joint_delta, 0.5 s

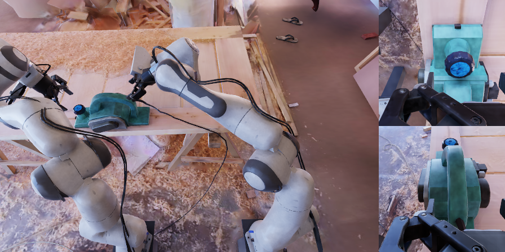R joints 26 20 21 -71 35 122 121, 499 284 1009, -2 79 -62, 100 1 -2, 87. L joints -11 13 54 -73 -27 67 125, 488 560 955, 0 -35 -94, 100 1 0, 88. Camera -119 24 1685, 54 1 -84, -1 -100 -2

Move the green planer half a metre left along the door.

R496487501483506506493501 L502514505516494492503499
